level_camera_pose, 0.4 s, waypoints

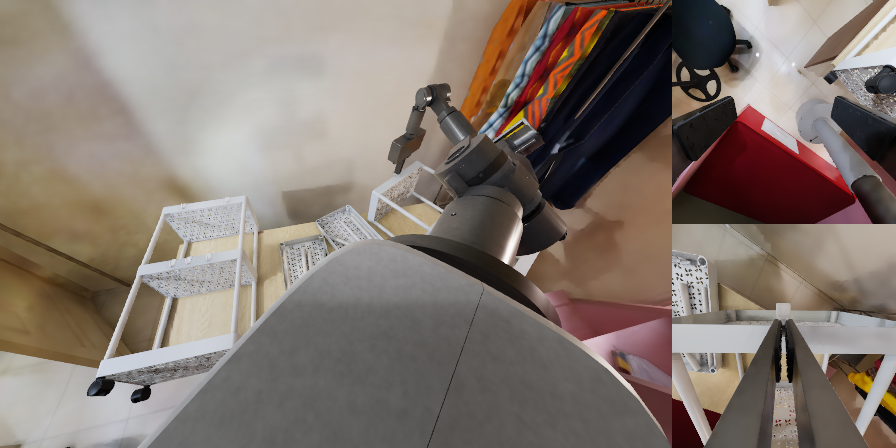R 275 618 827, -5 100 7, 73 -1 68, 3. L -644 564 -101, -3 100 4, 60 -1 80, 94. Base. Head -53 52. Camera 843, 0 77 64, 100 0 0
R569655457495600507573499568003 L339641225497600504560499580094 B500500500 E500500

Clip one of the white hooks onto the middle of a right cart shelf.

R569655456495600507573499569000
